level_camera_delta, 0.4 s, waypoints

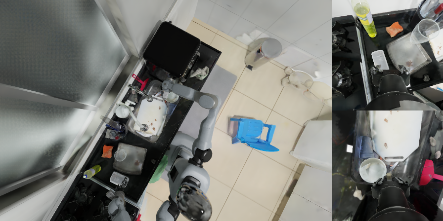R -12 1445 299, -12 99 9, -95 -14 29, 21. L -362 1342 -481, -15 97 21, 68 -5 73, 84. Camera 1572, 0 100 8, 100 0 0

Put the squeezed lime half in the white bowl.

R550506474498541506479 L535495546507537495487
